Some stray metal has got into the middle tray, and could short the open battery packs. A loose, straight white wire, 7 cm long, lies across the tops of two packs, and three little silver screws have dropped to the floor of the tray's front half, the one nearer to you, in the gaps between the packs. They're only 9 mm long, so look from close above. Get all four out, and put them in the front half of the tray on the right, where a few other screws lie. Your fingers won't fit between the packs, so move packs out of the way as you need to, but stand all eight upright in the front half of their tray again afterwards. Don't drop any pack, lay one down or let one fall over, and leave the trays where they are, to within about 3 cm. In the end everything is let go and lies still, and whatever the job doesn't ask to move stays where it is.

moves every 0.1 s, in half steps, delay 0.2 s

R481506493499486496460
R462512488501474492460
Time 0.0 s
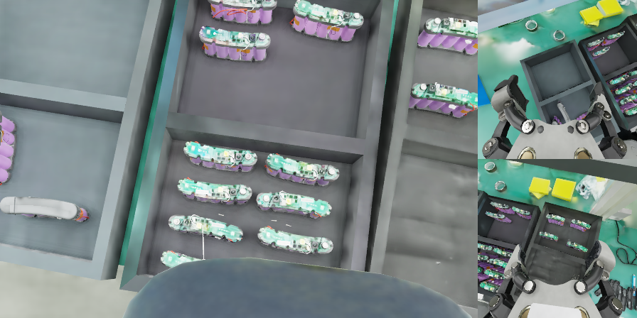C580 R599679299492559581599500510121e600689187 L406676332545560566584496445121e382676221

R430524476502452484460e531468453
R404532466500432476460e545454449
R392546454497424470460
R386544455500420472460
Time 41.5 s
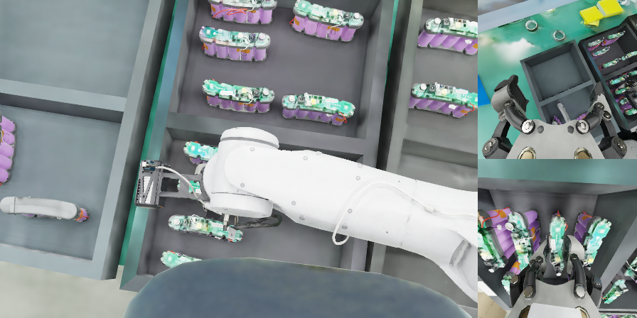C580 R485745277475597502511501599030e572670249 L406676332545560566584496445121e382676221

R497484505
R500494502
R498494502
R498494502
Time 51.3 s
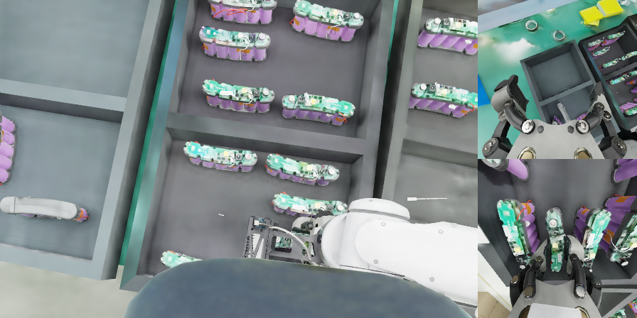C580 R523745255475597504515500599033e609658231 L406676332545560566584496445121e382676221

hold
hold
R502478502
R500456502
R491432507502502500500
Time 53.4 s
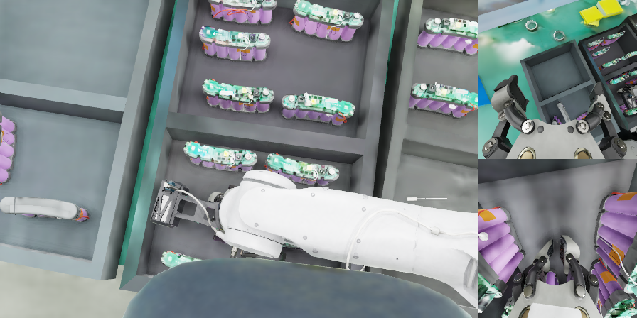C580 R489759268473596507527501596012e577674245 L406676332545560566584496445121e382676221

hold
R500510500500502500500
R502518498
R502516498
R500510498
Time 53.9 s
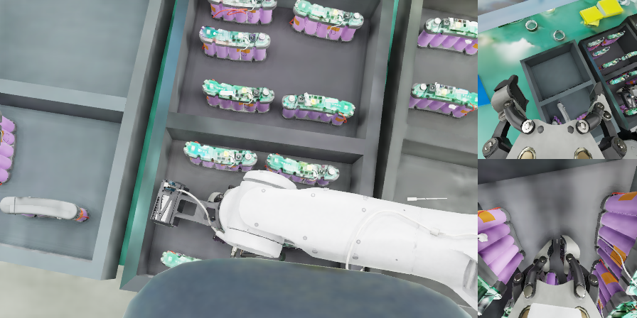C580 R489760268472596507528501596012e577675244 L406676332545560566584496445121e382676221

R498506500500500500494
R498506500500500500494
R500506502502500500491
R503504504502500500495
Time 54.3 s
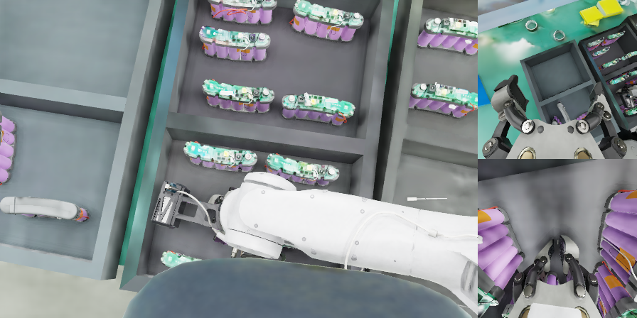C580 R489761267472596506528502596007e577676244 L406676332545560566584496445121e382676221

R505504503
R505504503
R505504503
R505486503
R505468503
R501436504
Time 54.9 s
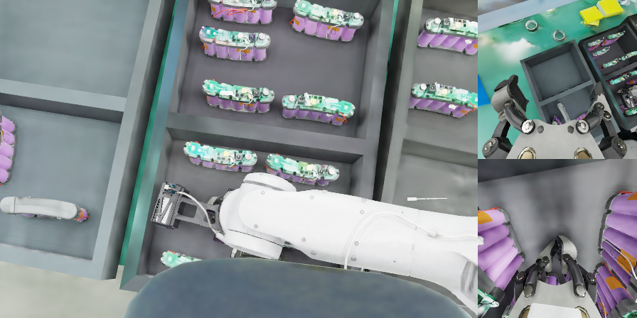C580 R489761267472596507528501596001e577675244 L406676332545560566584496445121e382676221

R499414504
R497422507
R497444507e509488505
R501472504e504498499
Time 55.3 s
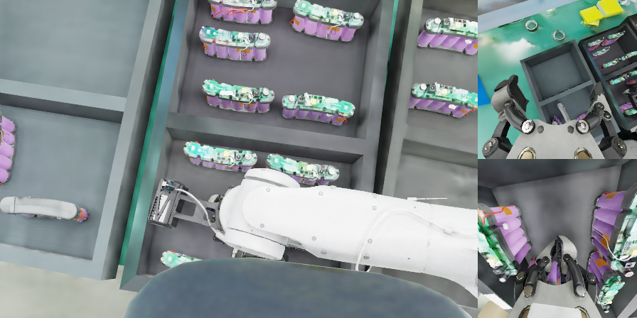C580 R489749267473596506528501596001e579672246 L406676332545560566584496445121e382676221

R498490502
hold
hold
hold
